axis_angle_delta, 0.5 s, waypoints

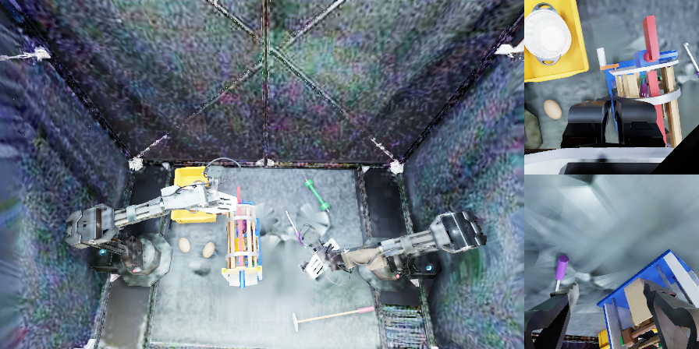R -8 -153 121, 17 46 -87, -72 66 20, 65. L 122 153 270, 22 -8 -97, -10 -99 5, 0. Camera -225 -6 1236, 45 2 -89, 2 -100 -1

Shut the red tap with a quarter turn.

right position: 0.0 0.0 0.0
left position: 5.8 -2.5 0.6; rotation: 0.24 0.10 0.97 8.1
